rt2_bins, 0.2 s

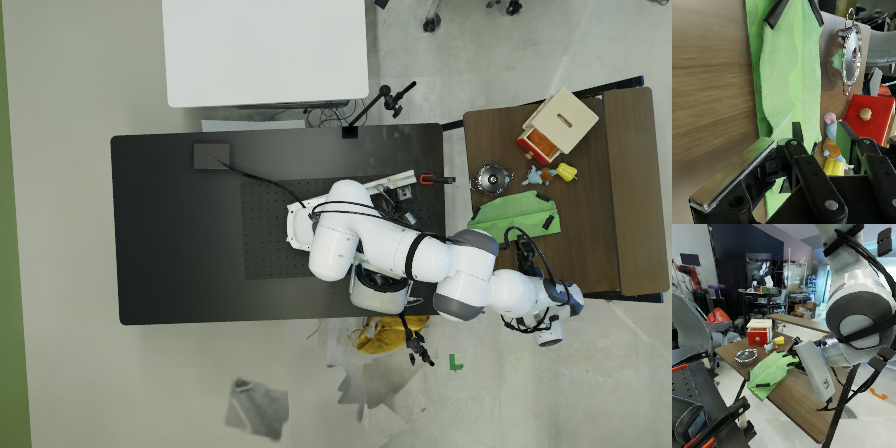R 570 -44 75, -9 80 -59, -8 59 81, 36. Camera -6 54 1994, 0 -2 -100, 100 1 0

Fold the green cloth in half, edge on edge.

0 128 129 119 127 128 127 152
